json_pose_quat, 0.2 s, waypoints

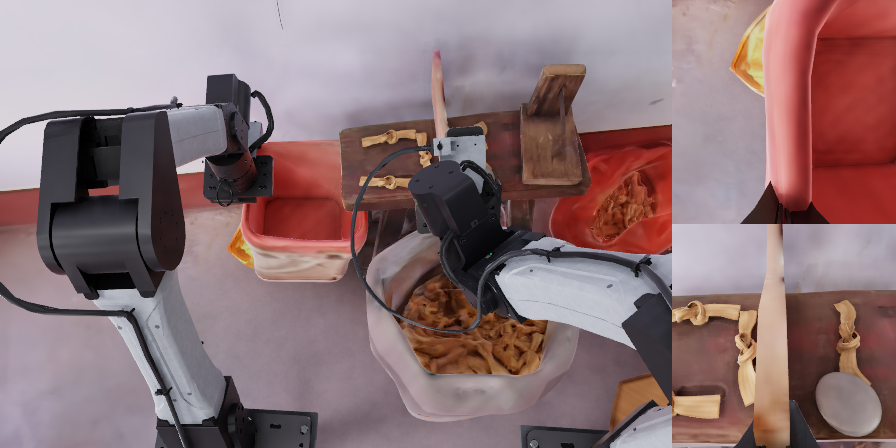R 352 -44 483, 83 6 -56, 8 -100 1, 7. L 373 276 380, 11 14 -98, 8 -99 -13, 2. Camera 3 6 1135, 39 14 -91, 6 -99 -13
{"right": {"position": [0.352, -0.044, 0.483], "rotation": [0.015, -0.882, -0.038, -0.469], "gripper": 0.007}, "left": {"position": [0.373, 0.276, 0.380], "rotation": [0.067, -0.995, -0.037, -0.057], "gripper": 0.002}}

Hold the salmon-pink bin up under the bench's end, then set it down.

{"right": {"position": [0.353, -0.047, 0.482], "rotation": [0.014, -0.883, -0.030, -0.468], "gripper": 0.000}, "left": {"position": [0.383, 0.276, 0.392], "rotation": [0.067, -0.994, -0.046, -0.074], "gripper": 0.000}}
